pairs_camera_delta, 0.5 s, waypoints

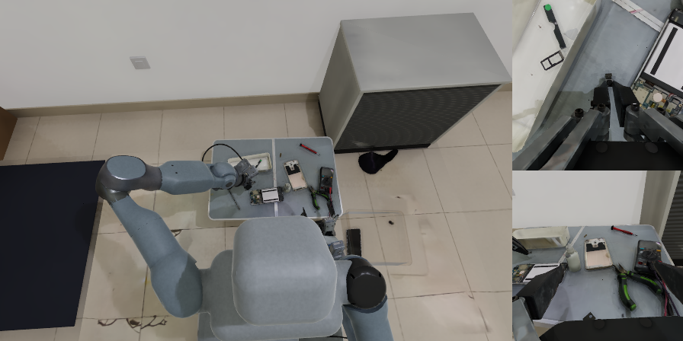R 244 144 1120, -17 -75 64, 98 -16 8, 101. L -17 57 1254, 35 14 93, 59 74 -33, 8. Camera 1202, -1 -40 -92

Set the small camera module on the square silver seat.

L: position x=+2 y=-4 z=-11 rotation rx=+0.0 ry=+0.3 rz=+0.1 grip=-8
